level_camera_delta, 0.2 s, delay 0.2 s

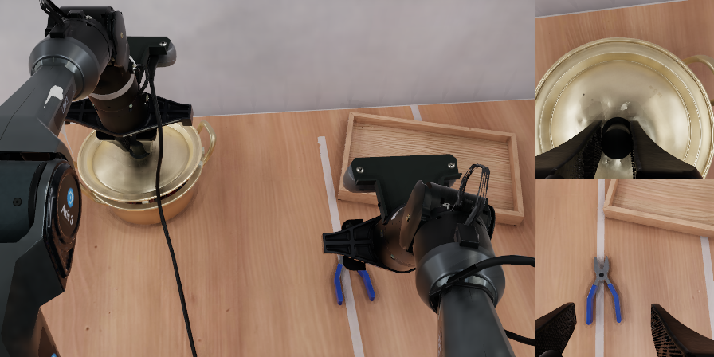R 137 610 367, -4 90 44, 100 3 4, 66. L -173 598 523, 2 97 22, 100 -2 -2, 24. Camera 713, 0 79 61, 100 0 0

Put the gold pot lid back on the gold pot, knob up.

R500500500500500500501 L502496506504500501493
